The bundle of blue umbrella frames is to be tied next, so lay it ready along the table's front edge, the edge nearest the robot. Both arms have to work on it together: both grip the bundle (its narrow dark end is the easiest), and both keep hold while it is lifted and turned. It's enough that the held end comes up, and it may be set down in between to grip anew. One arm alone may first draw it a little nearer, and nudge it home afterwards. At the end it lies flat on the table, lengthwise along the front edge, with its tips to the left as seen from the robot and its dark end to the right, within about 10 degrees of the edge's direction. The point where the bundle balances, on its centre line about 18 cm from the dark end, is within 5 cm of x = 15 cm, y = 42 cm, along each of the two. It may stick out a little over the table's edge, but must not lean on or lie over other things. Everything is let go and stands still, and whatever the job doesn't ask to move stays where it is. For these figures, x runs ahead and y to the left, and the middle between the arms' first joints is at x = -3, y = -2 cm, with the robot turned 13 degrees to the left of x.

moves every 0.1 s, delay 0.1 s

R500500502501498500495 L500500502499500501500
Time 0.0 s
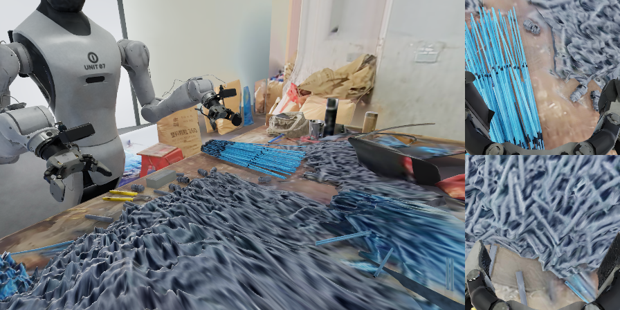C523 R408578385574558466456503410120e298572439 L493572501552557436422501437120e392565569

R500500504503497501495 L500501505
R500500507506494502492 L500503511499499504493
R501499510507491502495 L499504514497498506493
R501498511509490503493 L500503519496498507491
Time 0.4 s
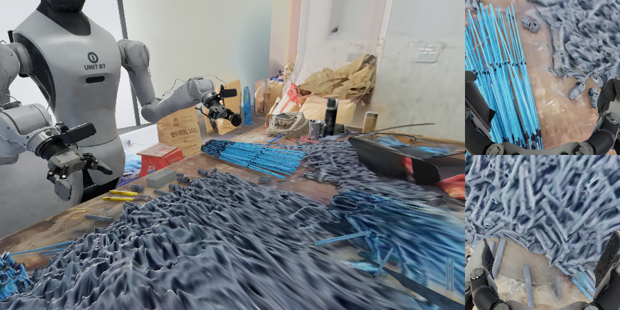C523 R409579388575561476463509407113e299572437 L492572503550557435422496437116e392565570

R501499514511488504495 L499505522496498508495
R501497514511487504492e503493470 L500505523497498507493
R501498513510488504494e500490465 L500505522497498508500
R501499513510487504492 L500505522496498508494e501492520
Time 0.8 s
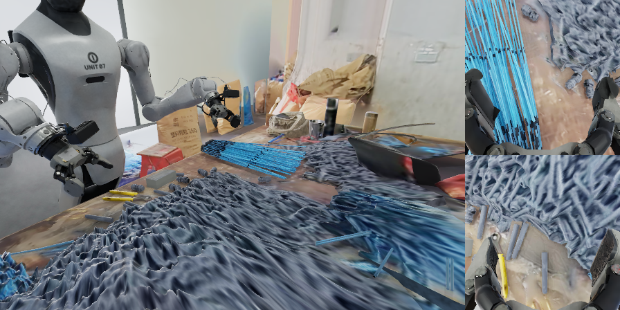C523 R409578396574567503481525405103e302570428 L491573512544559432425482436106e392563574

R501500516511487504495 L500505523496497508500e500490524
R502499515511487504493e504487470 L499507524497497508494
R502499515511487504495e502484466 L499506523496498508495
R500500513510487505492 L500505523496498508493
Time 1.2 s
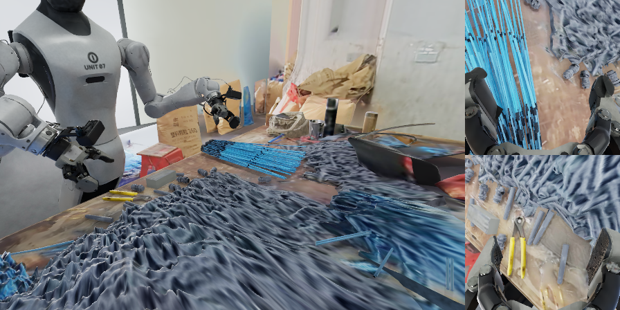C523 R409578403568568527497539408096e304566418 L491575519540558429429471436101e393561580

R501500515511487505494 L500505523497498508495e501486524
R502499516511487504492e508484474 L500504523496498508493e501483528
R501500515511487504495e505479469 L499507524497498508495
R500501514511487504493 L499507523497497508493
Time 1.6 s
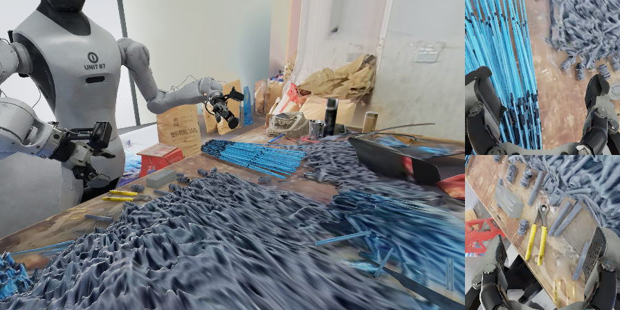C523 R409577411556565551511555417087e307561408 L490576527535558426434459437093e393556588

R501500515511487504495 L499505522496498508495e501485519
R503501518510488505493e514479476 L499505523496498508494e502482523
R504502519509489505495e515480479 L499508524497498509500
R508504525507493504493 L499506522497498509494
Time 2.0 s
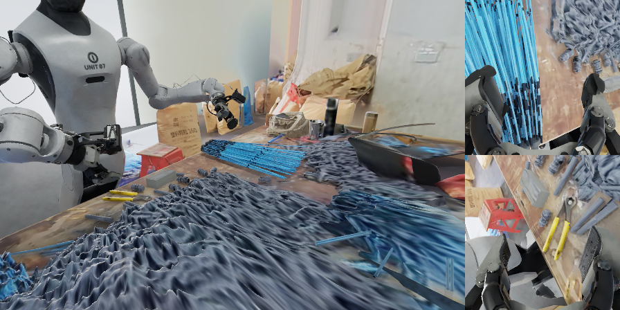C523 R410577418542558570522569431079e311554400 L490577536530557423441448438086e394551594

R511505530505496503495 L499504521497498507495e502484517
R509503525504497502500 L500503514498498504500e501482518
R510503524503500502495e505494494 L498506513499499505495
R513504529502502502495e503492493 L497505512498499506500
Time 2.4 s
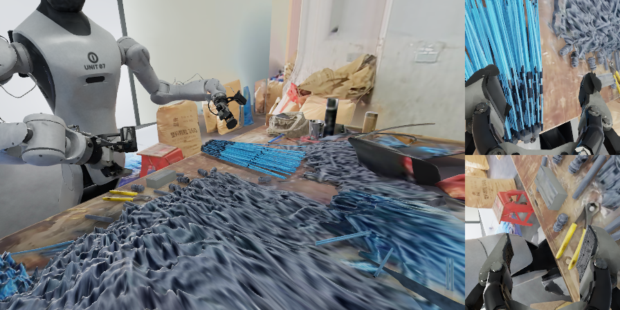C523 R415578430536553577522575438072e317553399 L489578543526556421448439440079e395546600

R511507534501501503500 L499504515498499505500
R507503522 L500502510498499503500e503485513
R508502523501500501495 L500502510498499503500e503482515
R512505528501502502495e508498499 L497506513499500505500
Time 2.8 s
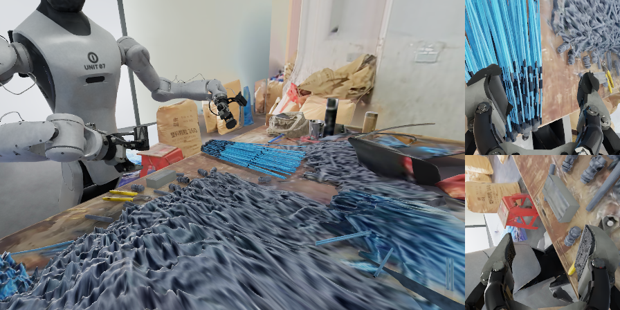C523 R418580439536554576518576438068e319553399 L489579547524554419452434442077e396542602

R513505537502502501500e510499501 L498506514498499506500
R507503522 L499503509499499504500
R508503523501500501500 L500503509499499503492e504486509
R512504529502502502500 L499503511498499504492e505483511
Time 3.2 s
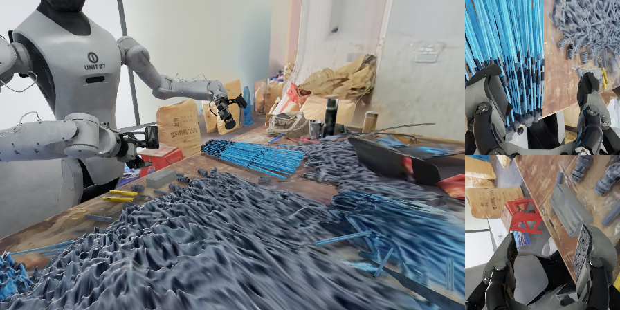C523 R422582450537553577515578439065e322553400 L489580551522553418457430443076e397539604

R514505536503502502500 L497507515499499506495
R508503523 L498505509499499504500
R507504524501501502492 L499505508499500504500
R512506529501502503492 L497507509498500505500e507487506
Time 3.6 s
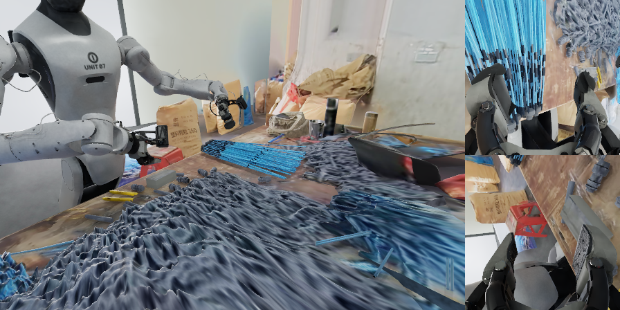C523 R427583460538552577511580441063e326556404 L488581555520552417462426444070e398535607

R513505537502501502495 L498508510498499505500e508485507
R508504523 L497508508500499504500
R507504523502501501495 L497510507499499505493
R512506529502502503495 L496511507498500506493
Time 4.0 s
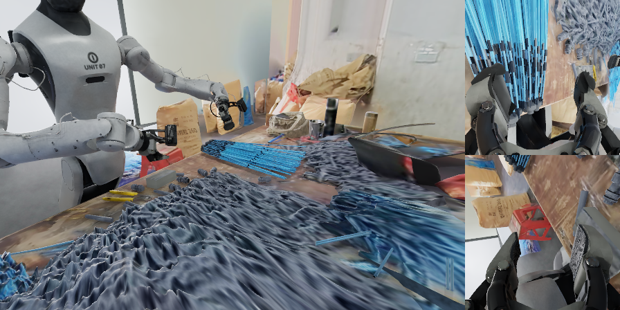C523 R432585471539551577508581442056e331558409 L488583558518551416467423446069e401531609

R512506537502502503500 L496513507499500506495e509491502
R508504524 L498508504499499503500e507488505
R508505523502501501500 L496511506500500504500
R513508527502502502500 L494514507499500506500
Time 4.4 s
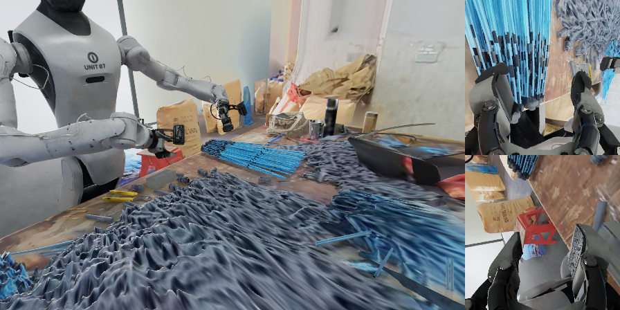C523 R437587482540551577504582444053e337560416 L486588561514550415473419448063e404529609

R513508534502502503500 L496514507499499506500
R515511533502502503500 L496514507499499506493e511496498
R516513532503503502500 L495515508498499506493e513495498
R514513528503503502500 L495516508499500506495
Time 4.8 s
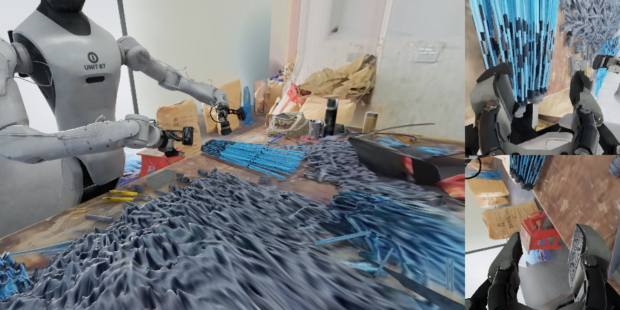C523 R443591495541549577499584446053e343561424 L484593563511549414481416450057e407529607

R514514527502502502500 L495516508499500507495
R516515525502502502500 L497513506498499506500
R514514522502502502500e512501526 L497513505498499505500
R509509513e506501517 L498508503499499503500e509497497
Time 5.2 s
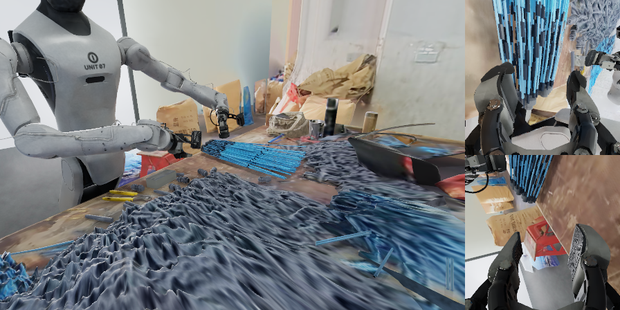C523 R449596504542548577496586448053e348562431 L482598566507549413488414451053e411530605

R507506511502502501500 L500506502499499502500e509494499
R508507510 L496508505501501503500
R507507511501501501500 L496508504500500503500
R506506510 L499505502499499502500
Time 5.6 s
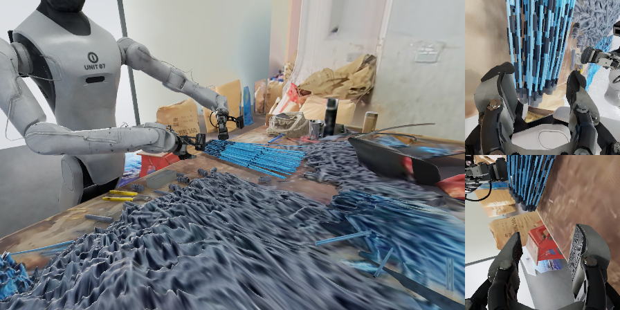C523 R452599509543547577493587450053e351561437 L481601568506548412492413452053e414531604

R505504508501501500500 L499505501
R504503505 L500503501499500502500
R503503505 L499503501e508497498
R504503505500501501500 L500503501e507495499
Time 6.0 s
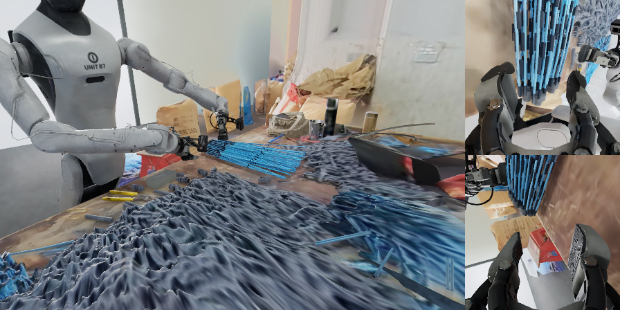C523 R454601511544547577492587451053e352561440 L481602568505546411494411454053e415532602

R504503506 L497506503501501502500
R504503505 L499504502
R502502503
hold
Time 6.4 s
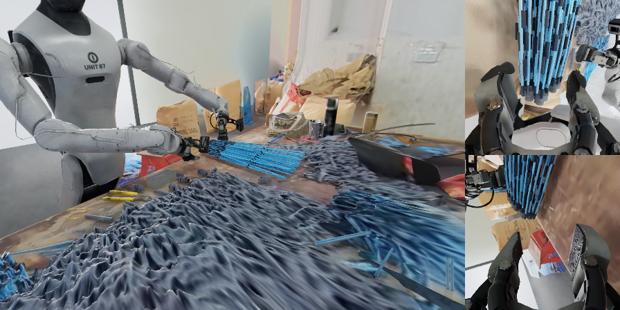C523 R455602513544547576491587451053e354560442 L481603569504547412495412453053e417531601

hold
hold
R501500501 L498502498
R501500502 L498504496
R501502503501501500500 L496508493
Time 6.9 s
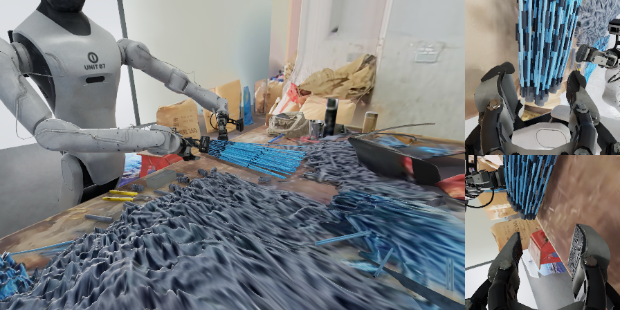C523 R455602513544547576491587451053e354560442 L481604568504547412495412453053e417532601

R501504504 L495510491
R500505505501501502500 L493510489
R500505506 L492509487
R501505506 L489506486e494490510
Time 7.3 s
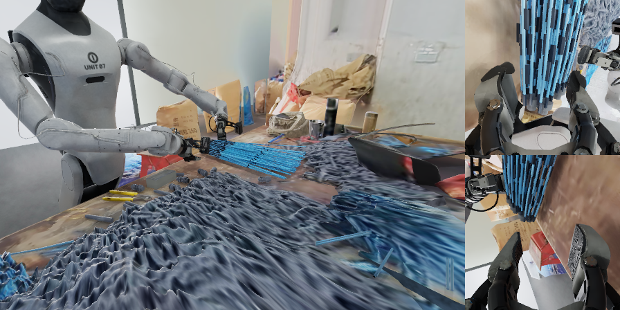C523 R456603515545547576490587452053e355560444 L479608564505547412495412453053e415532602

R501505506 L486503484e493486513
R500505505501500501500 L483502485
R501505505 L484500484
R501505505501501501500e505496499 L486500485
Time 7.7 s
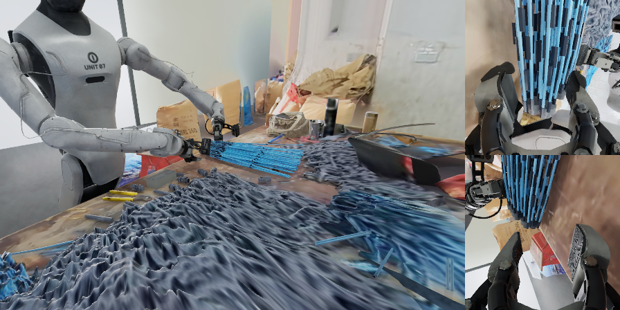C523 R456605517544547576489587453053e356559445 L474609557505547412495412453053e412528606

R501504505e505496499 L486499484
R500506503 L487499485
R501506503500500502500 L489499486
R501503504 L492499490e492500504
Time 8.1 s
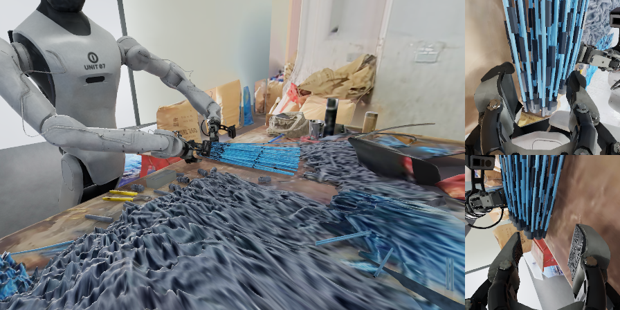C523 R457607518545547576488588453053e357558446 L469609552504547412495412453053e410525608

R501501503 L494498492e491502503
R500502502 L495498492
R501501502 L496498492
R501501502 L497498493
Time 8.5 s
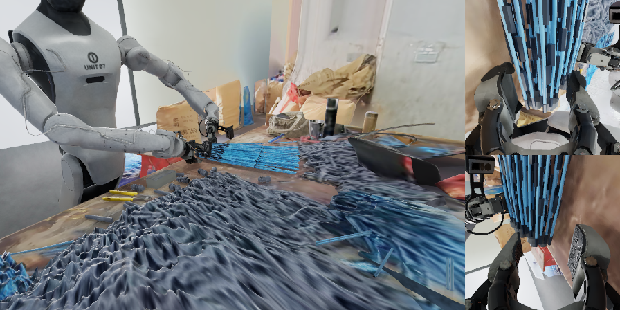C523 R457608520544547577487588454053e358557447 L466609549504547412495412453053e408524610

R501501502 L498498495
R500502501 L498498495
R500502501e502498496 L497498494
Re502498495 L498498495
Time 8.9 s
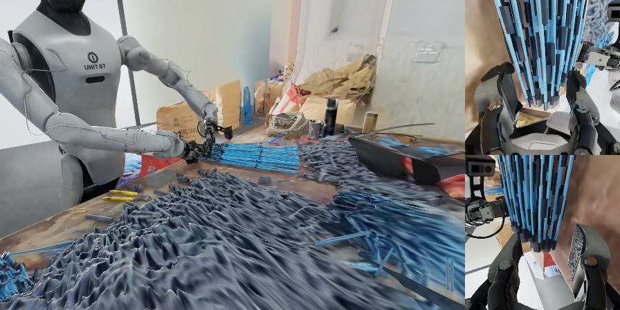C523 R457608521544546577487588455053e359557447 L464609547504547412495412453053e407524610

L500498498
R500502498 L502499499
L502499499
L502499499
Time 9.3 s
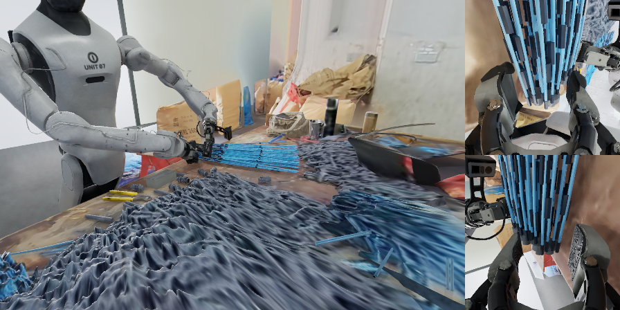C523 R457608520544547577487588454053e360556447 L464609546504547412495412453053e407524610

L502499499
L502499499
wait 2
R501500502
R503500505
R504499507500498500500
R504498508
R503499507500498501500
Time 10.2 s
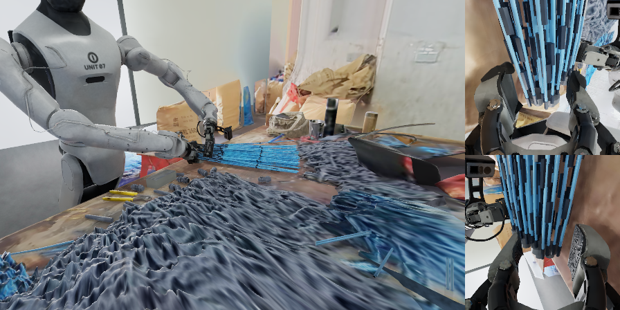C523 R459609522543547577488588453053e361554449 L464609546504547412495412453053e407524610

R503499507
R504498507500498500500
R503498507500497500500
R502498505501498500460 L500499500500500500460
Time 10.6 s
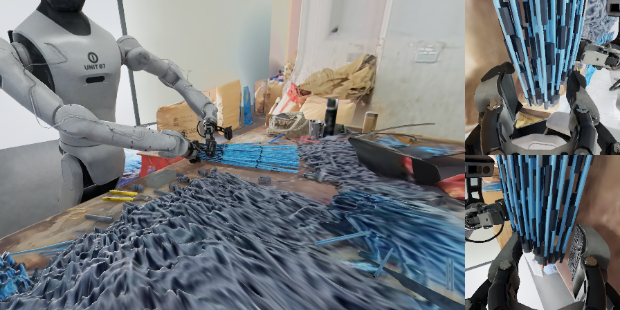C523 R460609524541548578488587452053e365551452 L465609546504547412495412453053e407524610

R501497504501500500460 L499499500500500500460
R500500500500500500460 L500500500500500500460
R500500500500500500460 L500500500500500500460
R500500501500500500460 L500500500500500500460
